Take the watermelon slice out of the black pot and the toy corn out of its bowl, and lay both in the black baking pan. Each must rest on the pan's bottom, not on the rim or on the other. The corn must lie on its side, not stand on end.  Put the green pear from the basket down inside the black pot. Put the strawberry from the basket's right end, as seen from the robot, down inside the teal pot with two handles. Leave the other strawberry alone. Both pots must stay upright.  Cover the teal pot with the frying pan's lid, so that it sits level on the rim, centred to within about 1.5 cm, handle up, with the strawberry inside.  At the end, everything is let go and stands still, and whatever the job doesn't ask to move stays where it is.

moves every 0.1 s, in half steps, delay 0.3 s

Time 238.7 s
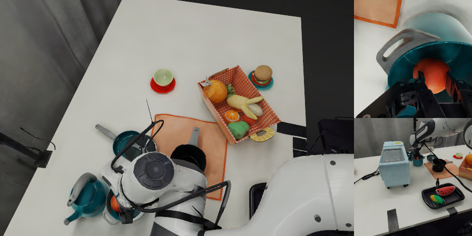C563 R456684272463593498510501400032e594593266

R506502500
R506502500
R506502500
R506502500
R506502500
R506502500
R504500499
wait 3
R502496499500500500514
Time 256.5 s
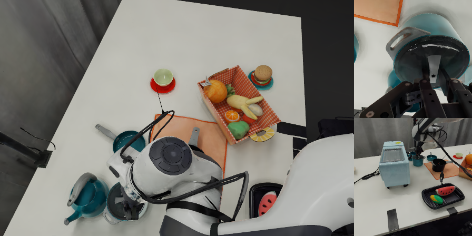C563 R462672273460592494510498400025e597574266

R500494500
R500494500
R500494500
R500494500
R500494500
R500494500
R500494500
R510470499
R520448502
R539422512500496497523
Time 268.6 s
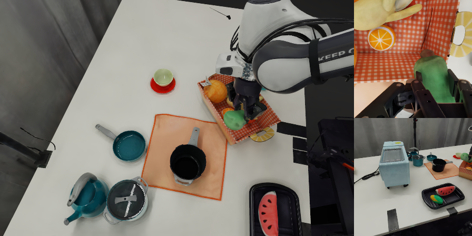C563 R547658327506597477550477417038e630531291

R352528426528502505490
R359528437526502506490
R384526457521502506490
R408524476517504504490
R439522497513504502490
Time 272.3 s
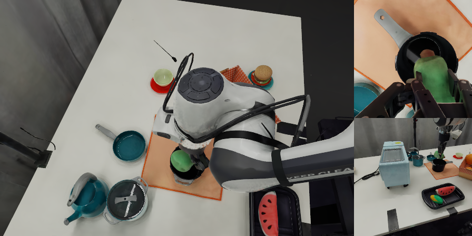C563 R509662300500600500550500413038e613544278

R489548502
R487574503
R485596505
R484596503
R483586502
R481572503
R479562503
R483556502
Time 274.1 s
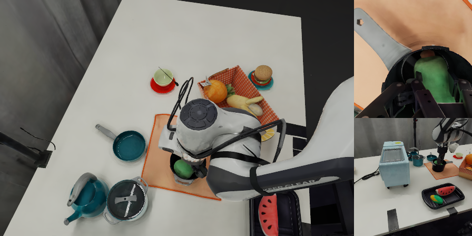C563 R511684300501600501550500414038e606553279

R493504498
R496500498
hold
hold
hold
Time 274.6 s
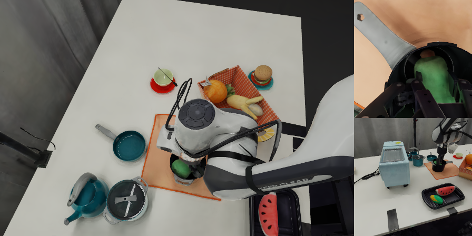C563 R509686300500600500550500413038e605555280

R504498499
R504498499
R504498499
R504498499
R504498499
R504498499
R504498499
R504498499
R504498499
R504498499
R504498499
R504498499500500500514
R504498499500500500510
R504498499500500500510
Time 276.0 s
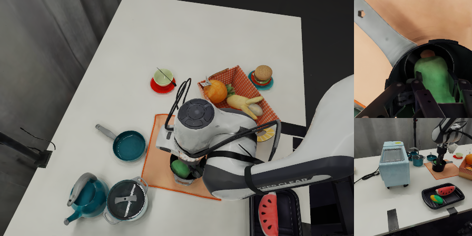C563 R508685300500600500550500414038e605555280

hold
hold
hold
hold
hold
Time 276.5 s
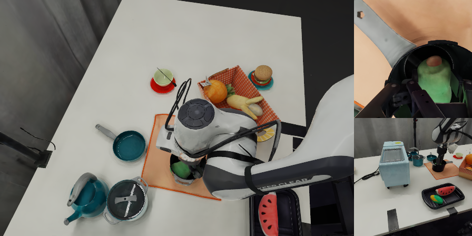C563 R509685300500600500550500413048e605555280

hold
hold
hold
R503476500
R507450499
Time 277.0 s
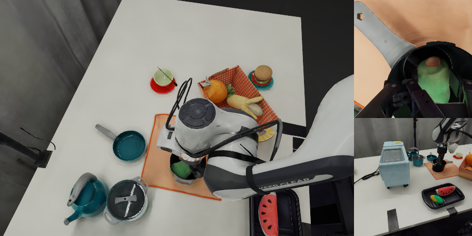C563 R509685300500600500550500413048e606554279

R509422498
R513404500
R524384498
R534370497
R536382498
R533398501
R525438505
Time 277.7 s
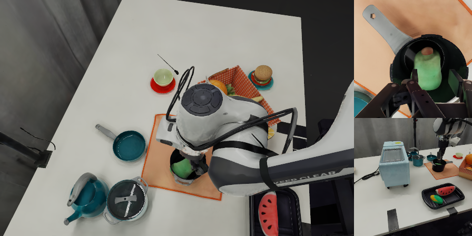C563 R509670299499600499550500413048e611547279

R518472508505498496500
R512496511505498496500
R508506512506498498500
R503506513506500498500
R500504513506500498500
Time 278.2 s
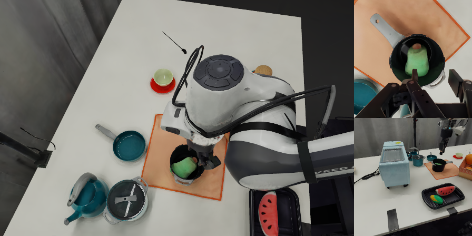C563 R513654298498600497550499413048e619537278

R498502513506500498500
R498502510
R497502505
R497502503
R496502501
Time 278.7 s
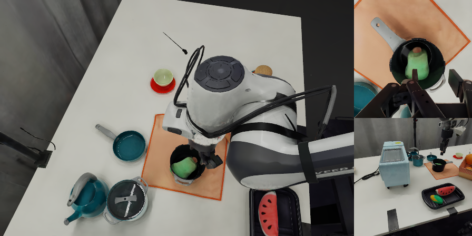C563 R514655299499600499551499414048e619537278

R496502501
R494502500
R493502501
R494502500
R496502501
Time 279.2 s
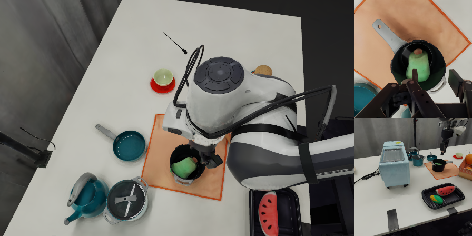C563 R514655299500600500551500414048e619537278

hold
hold
hold
hold
hold
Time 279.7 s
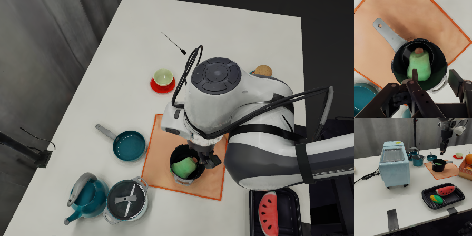C563 R514655299500600500550500414048e618538278

hold
hold
hold
hold
hold
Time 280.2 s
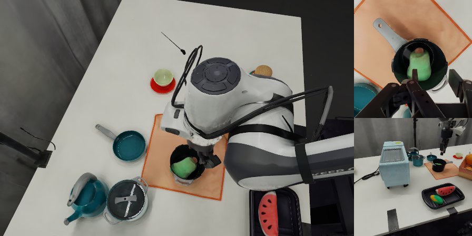C563 R513655299500600500550500414048e618538278

hold
hold
hold
hold
hold
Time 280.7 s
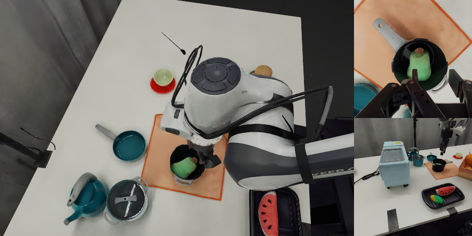C563 R513655299500600500550500414048e618538278

done
